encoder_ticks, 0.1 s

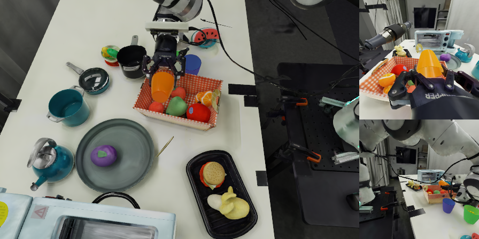R joints -34 64 7 -69 54 82 42, 631 -84 126, 1 97 -24, 100 -1 0, 76. Camera 551 354 739, 3 -46 -89, -100 -6 0
1659,2775,2126,1263,2668,2978,2526,76

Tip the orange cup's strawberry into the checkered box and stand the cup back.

1662,2752,2124,1251,2663,2983,2522,36
